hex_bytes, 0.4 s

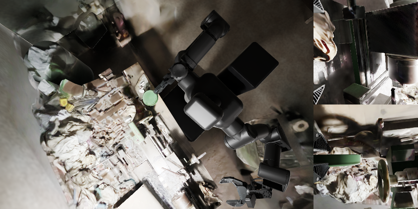R -13 1183 242, -69 32 -64, -35 -93 -9, 21. L 362 1062 -371, -77 58 -26, -33 -2 94, 108. Camera 1292, 0 99 13, 100 0 0

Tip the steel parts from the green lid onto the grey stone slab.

8EC76086A8187B96FFFFF800800800800800800000
